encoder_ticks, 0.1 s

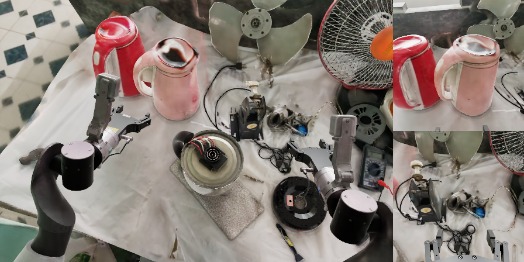R joints -7 18 -1 -125 26 61 -8, 463 -225 211, 80 13 -59, 15 -99 -2, 71. L joints 7 19 0 -125 -25 61 9, 466 236 212, 81 -9 -58, -12 -99 -2, 71. Camera 129 1 901, 42 8 -91, 18 -98 0
1966,2250,2041,627,2339,2742,1963,71,2131,2259,2051,630,1761,2742,2153,71

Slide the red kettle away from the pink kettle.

1966,2250,2041,627,2339,2742,1963,71,2120,2266,2042,649,1756,2743,2144,71
